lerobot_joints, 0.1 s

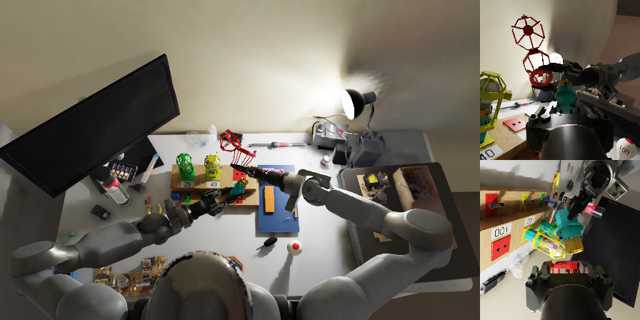R joints 5 32 -81 95 -54 6 30, 503 -61 198, 41 89 -21, -32 35 88, 54. L joints 33 -39 53 -98 -68 -25 15, 422 -61 171, 43 -90 0, -85 -41 33, 34. Camera -20 -39 1305, 44 -3 -90, -2 -100 2
{"right_j1.pos": 4.7, "right_j2.pos": 32.1, "right_j3.pos": -81.2, "right_j4.pos": 95.1, "right_j5.pos": -53.6, "right_j6.pos": 5.5, "right_j7.pos": 30.3, "right_grip.pos": 53, "left_j1.pos": 33.4, "left_j2.pos": -39.0, "left_j3.pos": 53.4, "left_j4.pos": -98.0, "left_j5.pos": -68.0, "left_j6.pos": -24.8, "left_j7.pos": 15.0, "left_grip.pos": 33}

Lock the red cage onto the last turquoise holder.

{"right_j1.pos": 4.7, "right_j2.pos": 32.1, "right_j3.pos": -81.2, "right_j4.pos": 95.1, "right_j5.pos": -53.6, "right_j6.pos": 5.5, "right_j7.pos": 30.3, "right_grip.pos": 13, "left_j1.pos": 33.7, "left_j2.pos": -38.5, "left_j3.pos": 52.7, "left_j4.pos": -97.6, "left_j5.pos": -71.2, "left_j6.pos": -24.0, "left_j7.pos": 15.5, "left_grip.pos": 0}
